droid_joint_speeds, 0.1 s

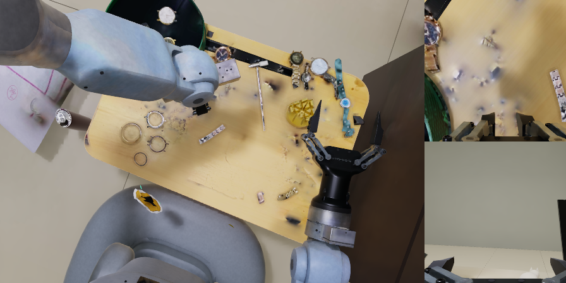R joints -88 69 24 121 15 4 5, 475 -188 350, 98 19 3, 19 -98 1, 103. L joints -36 -73 111 -91 -120 36 -16, 416 89 84, 1 -1 -100, -77 -63 0, 24. Camera 293 9 1056, 4 1 -100, 37 -93 1

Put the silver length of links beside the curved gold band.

[0.00, 0.00, 0.00, 0.00, 0.00, 0.00, 0.00, 0.00, 0.22, -0.14, -0.13, -0.04, -0.64, -0.32, -0.65, 0.77]
